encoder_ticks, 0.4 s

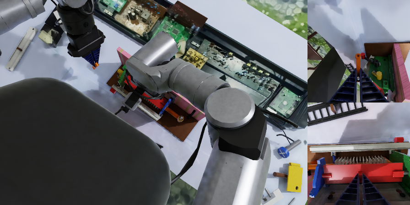R joints -86 -11 97 -67 92 -61 -8, 298 56 120, -15 1 -99, 8 100 0, 8. L joints -32 50 -30 -78 78 91 -5, 280 255 140, -31 -27 -91, 93 -27 -24, 8. Camera 145 -71 989, 15 10 -98, 54 -84 0
1071,1927,3154,1283,3098,1353,1960,8,1684,2614,1706,1165,2936,3088,1996,8

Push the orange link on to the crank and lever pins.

1071,1927,3154,1283,3098,1353,1960,0,1687,2471,1776,1499,3044,2983,2188,0
